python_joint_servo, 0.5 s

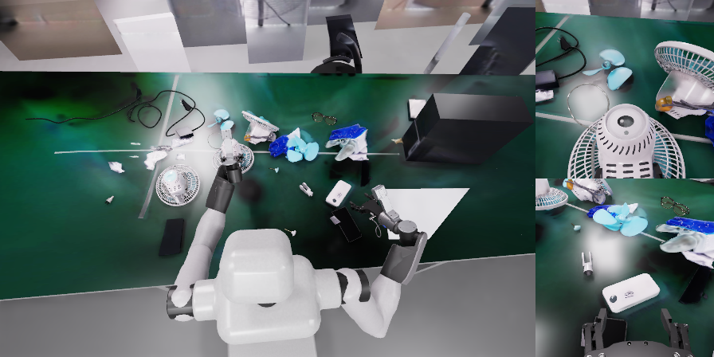R joints -22 25 48 -111 1 35 70, 368 -422 161, 76 33 -57, 40 -91 1, 70. L joints -40 2 27 -70 -52 50 48, 656 122 125, 71 7 -70, 9 -100 0, 67. Camera -81 -2 1266, 47 -3 -88, -8 -100 -1
right.servo_j([-0.384, 0.442, 0.838, -1.935, 0.014, 0.612, 1.217])
right.gripper.move(0.070)
left.servo_j([-0.692, 0.038, 0.467, -1.223, -0.901, 0.876, 0.845])
left.gripper.move(0.067)

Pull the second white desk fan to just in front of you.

left.servo_j([-0.625, 0.045, 0.465, -1.348, -0.919, 0.941, 0.867])
left.gripper.move(0.050)
